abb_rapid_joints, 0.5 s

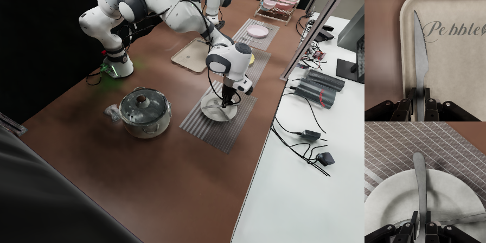R joints -3 50 9 -79 -8 128 -30, 734 -473 50, 0 0 -100, 59 -81 0, 14. L joints -28 30 -22 -123 22 149 -60, 358 92 22, 0 0 -100, -10 -99 0, 18. Camera 825 -1094 762, -28 47 -84, 86 52 0
T_ROB_R: MoveAbsJ [-2.8,49.7,8.5,-78.8,-8.3,128.5,-29.5], vmax, fine, tool0;
T_ROB_R: g_MoveTo 14.4;
T_ROB_L: MoveAbsJ [-28.4,29.8,-22.2,-123.1,21.6,148.8,-60.2], vmax, fine, tool0;
T_ROB_L: g_MoveTo 17.6;

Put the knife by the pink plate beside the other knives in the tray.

T_ROB_R: MoveAbsJ [-3.0,45.5,9.1,-80.0,-8.1,125.4,-31.4], vmax, fine, tool0;
T_ROB_R: g_MoveTo 0.0;
T_ROB_L: MoveAbsJ [-23.1,22.4,-26.3,-125.3,16.7,143.7,-54.2], vmax, fine, tool0;
T_ROB_L: g_MoveTo 17.4;
